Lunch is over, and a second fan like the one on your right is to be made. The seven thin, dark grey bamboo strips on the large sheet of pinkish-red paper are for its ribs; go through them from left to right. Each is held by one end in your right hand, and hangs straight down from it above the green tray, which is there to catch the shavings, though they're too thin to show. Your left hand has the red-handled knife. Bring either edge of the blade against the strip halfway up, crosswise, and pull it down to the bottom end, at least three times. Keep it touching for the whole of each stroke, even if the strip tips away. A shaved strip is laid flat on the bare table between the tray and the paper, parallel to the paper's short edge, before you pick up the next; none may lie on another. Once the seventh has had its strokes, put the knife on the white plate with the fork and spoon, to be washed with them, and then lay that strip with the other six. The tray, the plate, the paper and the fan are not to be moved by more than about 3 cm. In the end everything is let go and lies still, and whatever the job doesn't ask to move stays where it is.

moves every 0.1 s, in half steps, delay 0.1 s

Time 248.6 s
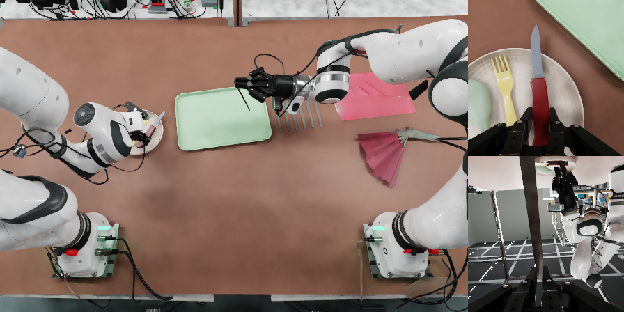C569 R498691385401484498502499400011e615609328 L409755364516596525582501443027e370598315

L504510500
L504510500
L506510498
L500500500500500500490
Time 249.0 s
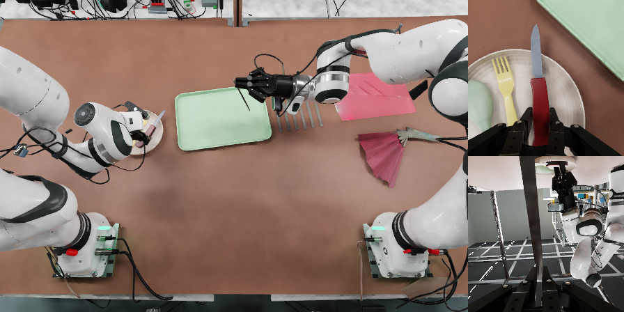C569 R498691385401484498502499400011e615609328 L409755364516596525582501443027e370599316

hold
hold
hold
L500500500500500500514
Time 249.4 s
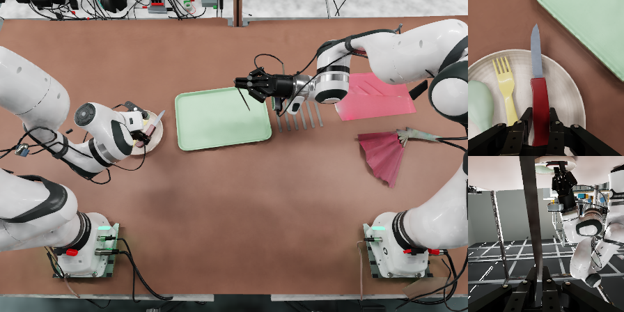C569 R498691385401484498502499400011e615609328 L409755365516595525582501443027e370599316

L500502500500500500512
L500502500500500500512
L500502500500500500507
Le487508510
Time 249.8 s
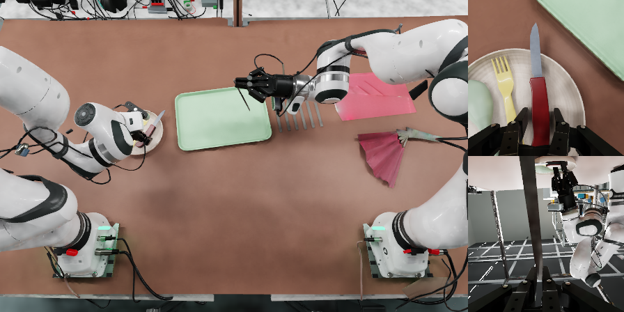C569 R498691385401484498502499400011e615609328 L409755364516596525582501443039e369599317

Le485508511
R518500501505494496490 L502490504
R535502500509490492490 L503484503
R564502501518480486490 L499468503
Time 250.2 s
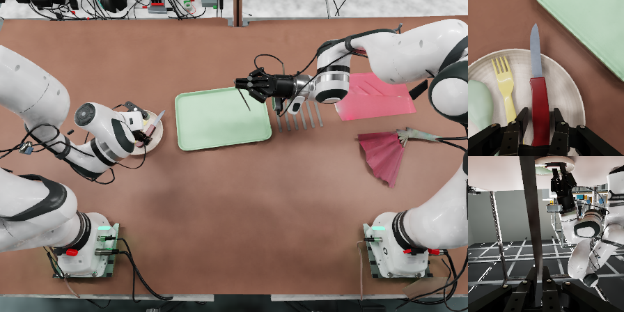C569 R499692385401485496504501400011e615609328 L409755365516596525582501443039e368600317

R584496503521474482490 L498454501
R578488503516478487490 L496450502
R582484503515478485490 L492428506
R585484496516476482490 L488408507
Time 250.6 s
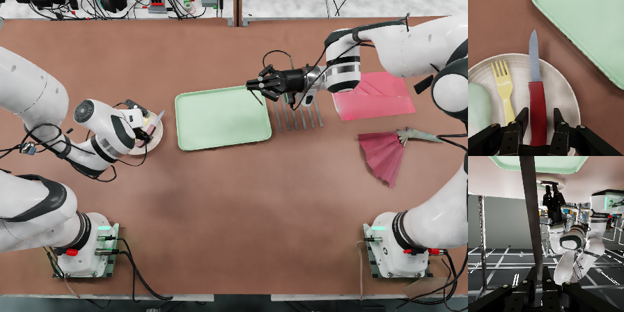C569 R509695385402495483517512402011e617609329 L411752365518595524583499444039e370597313

R571484493513478484490 L487412506504502505500
R576486495514478483490 L482400508505498507500
R583488495517474479490 L477394503504496509500
R569488494513478484490 L477412497502496510500
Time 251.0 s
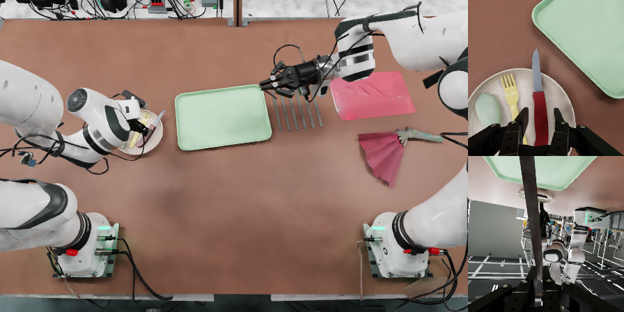C569 R521697385405506470531520407011e620607328 L412742368520595524581497442039e378590296

R575490498514478483490 L472414497502496510500e597494318
R581494495516476482490 L472418497502496510500e601510325
R567494495513480484490 L472434495501496508500
R573494497515478485490 L473444499501496508500
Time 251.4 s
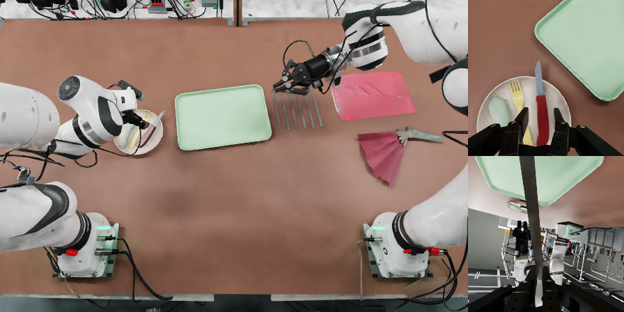C569 R532700384411519459545525414011e622607328 L412732370520595524581498442039e387588277

R579498496519474483490 L477454497503496507500e573526398
R567496495515478485490 L483466496502494506500e565526419
R571498497520476485490 L485476496502496504500
R576504495521474484490 L485480496
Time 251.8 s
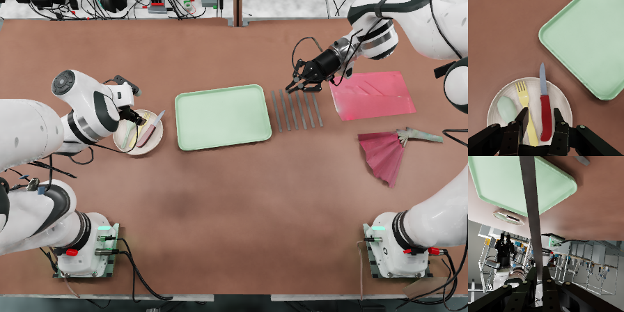C569 R543703384419532450558527423011e624607328 L411727370518595525582499442039e394589267

R565500494519478488490 L484484494e542520451
R570504496519476488490 L487486495e542520456
R576508493522474486490 L487486495
R563506494519478488490 L485486496501496506500
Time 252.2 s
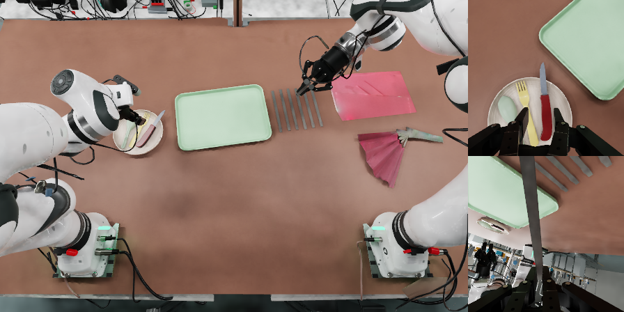C569 R554707384430544444570529435011e624607328 L411727370518595524582499442039e397590265

R566510495519476488490 L486484497502498506500
R569516494521472484490 L487488499502496506500
R558512492519476488490 L489492500502496504500e530516469
R559520494520476487490 L490496498e525514478
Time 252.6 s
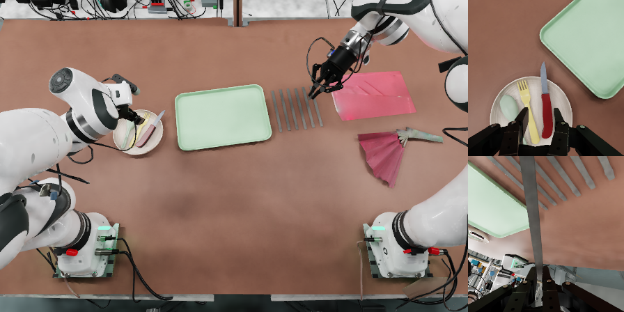C569 R565712384442555440580528448011e625607328 L410725370517595524582500442039e401592261

R561528495523474483490 L492500497
R551526497521478484490 L495500498
R551532497523476483490
R553538497525474483490 L504504498
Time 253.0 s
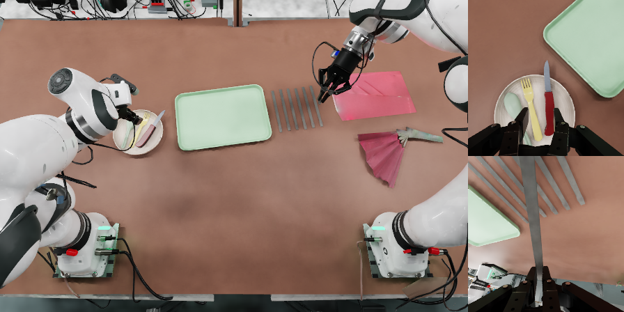C569 R575718384455565439589525462011e624607328 L408724370515596525582502443039e404594258

R545532493522478486490 L504504500
R544542492522476486490 L504502500e507502501
R549552487523474483490 L504502500e509504500
R540544487520478487490 L505502502
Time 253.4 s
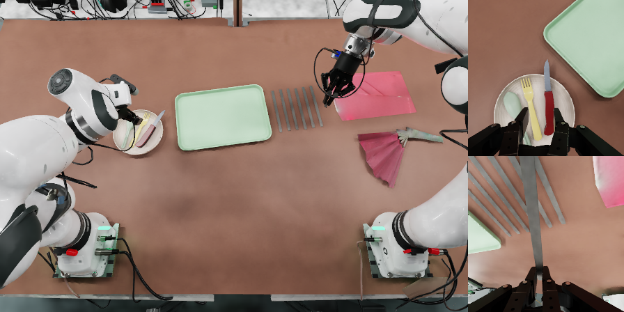C569 R583725386469575442595521476011e623607328 L408725369515596525583501444039e404594258

R537552484522476486490 L502498506
R539558485523472483490 L502496506
R533548486520476487490 L502494506
R528556484521476484490 L502496504
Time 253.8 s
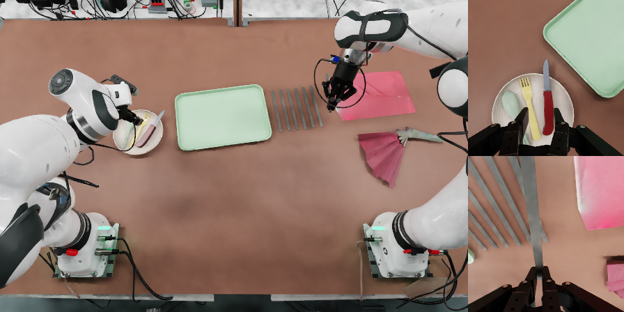C569 R589735386484583447599514492011e621607327 L409725369516596524583501444039e405594259

R524558485522476486490 L501496502
R522556486520478487490
R515552485515482489490
R511544486512488493490
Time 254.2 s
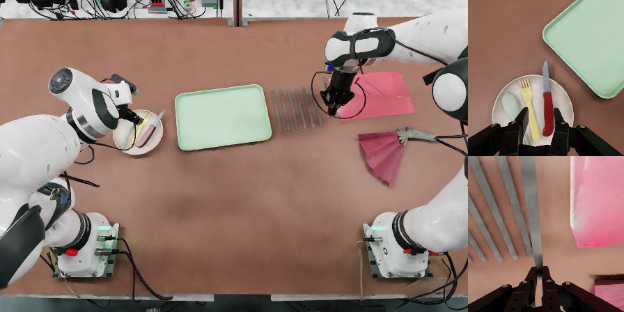C569 R592744385497589455600506505011e618607327 L409725370516596525583501444039e405594258

R509540490508492494490
R509534492507494497490 Le509506496
R508528492506496498490 Le511506495
R508524492506496498490
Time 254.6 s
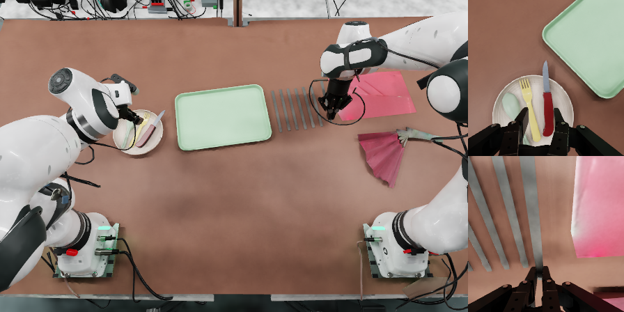C569 R593750385502591459599502510011e616608327 L409725370516596525582501443039e406595258

R506520493504496498490
R505520491504496498490
R505520491
R505516491504498498490
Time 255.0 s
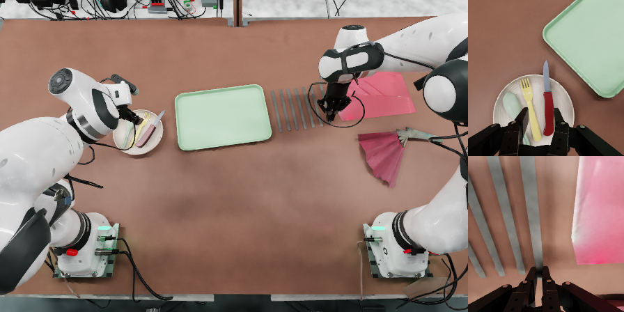C569 R594754385504592460599501512011e615609328 L409725370516596525582501443039e407595257

R505512491
R503506492
R503502492
R503498492
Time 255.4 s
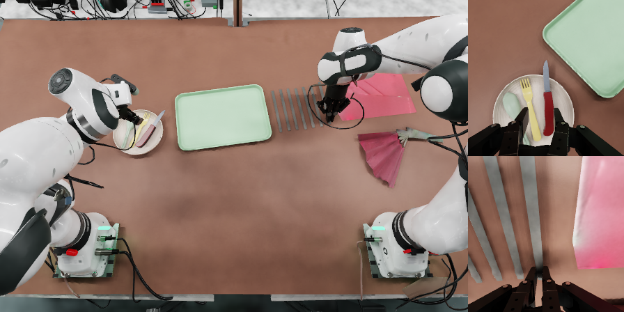C569 R594756385505592460599500513011e615610329 L409725369516596525582501443039e407595257

R503498492
R503498492
R501496493
R499494494
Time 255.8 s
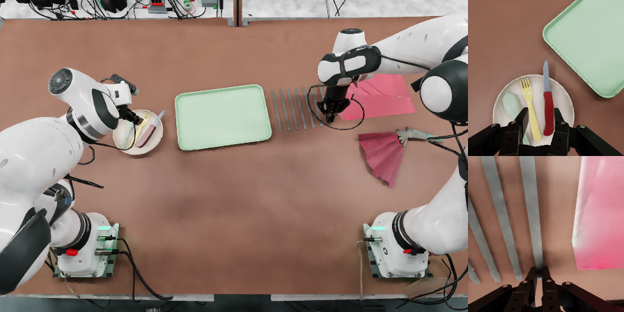C569 R594756385505592461599500513011e614610329 L409725369516596525582501443039e407595257

R500492496
R498490496
R499490498
R499494498
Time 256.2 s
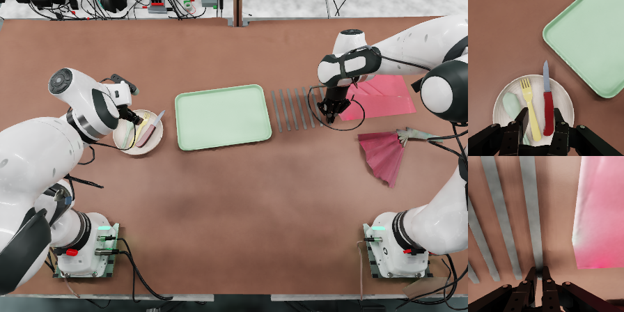C569 R594756384505592461599500514011e614609328 L409725370516596525582501443039e407595257

hold
hold
hold
hold
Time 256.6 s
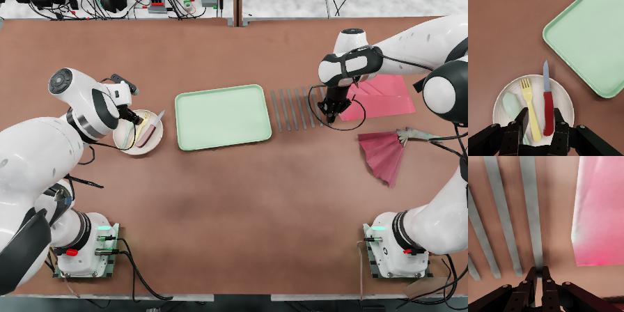C569 R595755384505592462599500513011e615609327 L409725370516596525582501443039e407595257

R498502501500500500514
R498504501500500500513
R498504501500500500513
R498504501500500500505
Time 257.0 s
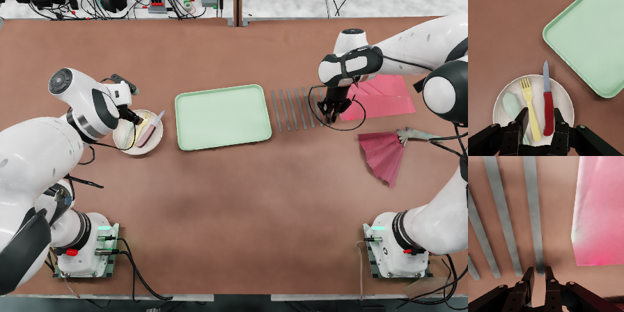C569 R595755384505592461599500513022e615609327 L409725370516596525582501443039e407595257

R498494501
R498484501
R499458503504500500500
R499432503512500502500
R500396500525500502500
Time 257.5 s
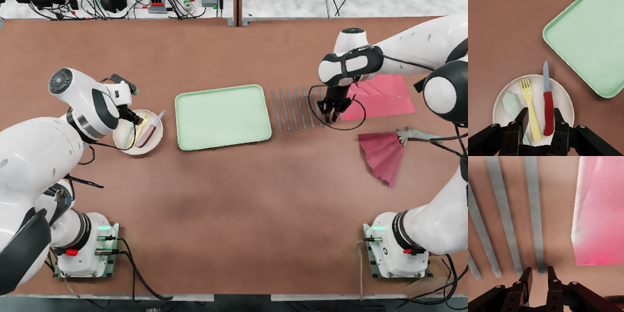C569 R594754385505593462599500514025e615607326 L409725370516596525582501443039e407595257

R503370497537500504500
R507354491544500505500
R508348483547502503500
R511374480538504503500
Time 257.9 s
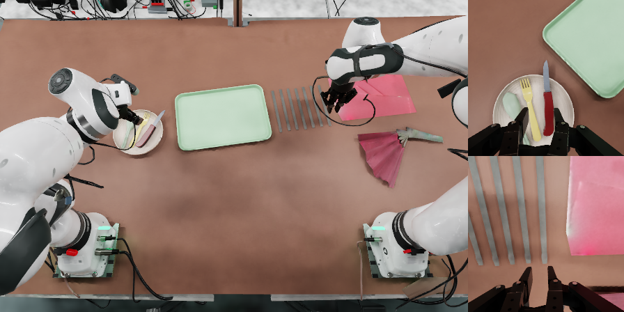C569 R593738388502598478599501515025e619597313 L409725370516596525582501443039e407595257

R510404478530504500500
R510446483517504499500
R509478492510502498500
R508496499506502498500
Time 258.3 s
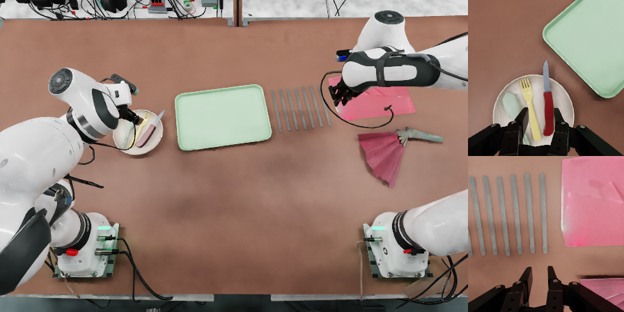C569 R593723385499600493599502514025e626589296 L409725370516596525582501443039e407595257

R507504506
R505502507
R505500507
R503500507
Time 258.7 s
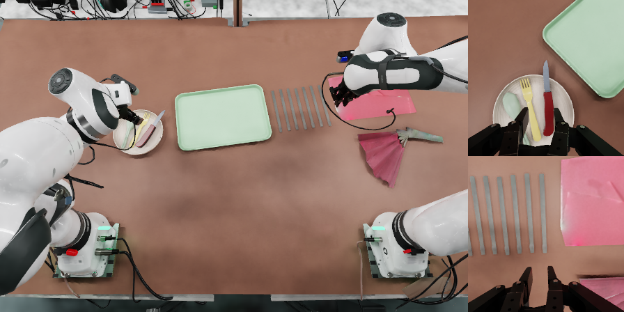C569 R594723384499600494599501514025e626588295 L409725370516596525582501443039e407595257

R502500506
hold
hold
hold
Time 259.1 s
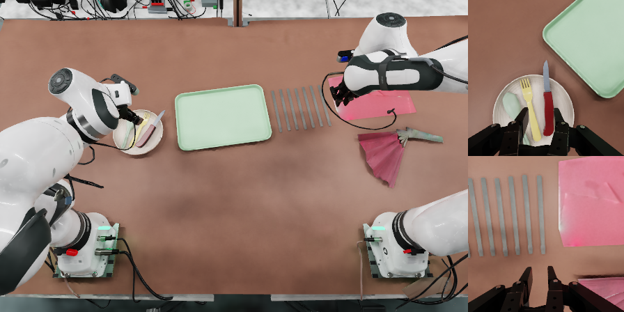C569 R594723385500600495599500514025e626588295 L409725370516596525582501443039e407595257

hold
hold
hold
hold
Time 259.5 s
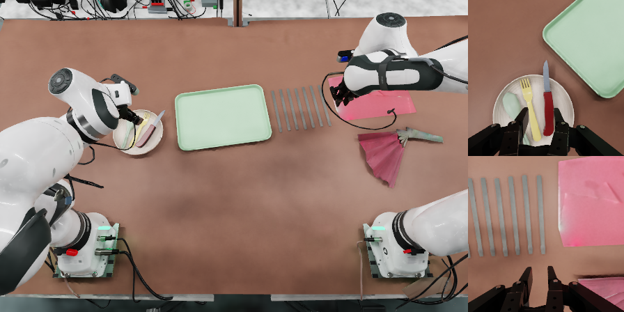C569 R594723385500600495599500514025e626588295 L409725370516596525582501443039e407595257

hold
hold
hold
hold
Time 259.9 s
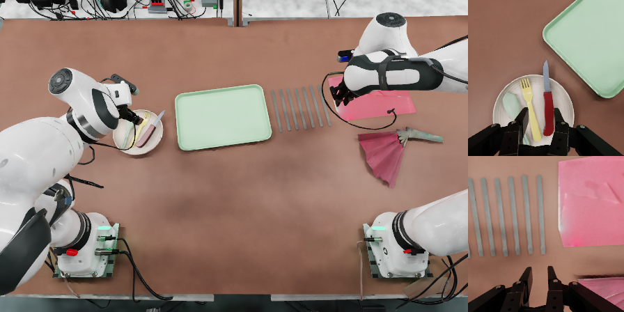C569 R594723385500600495599500514025e626588295 L409725370516596525582501443039e407595257

hold
hold
hold
hold
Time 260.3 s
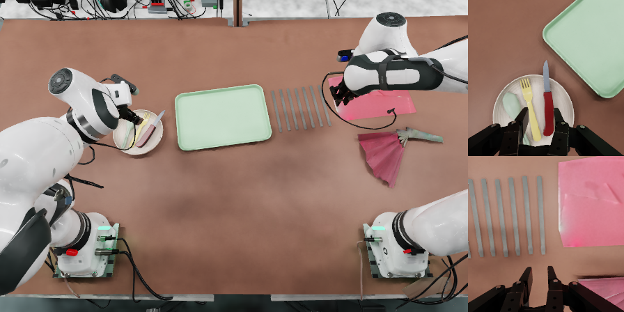C569 R594723385500600495599500514025e626588295 L409725370516596525582501443039e407595257

done
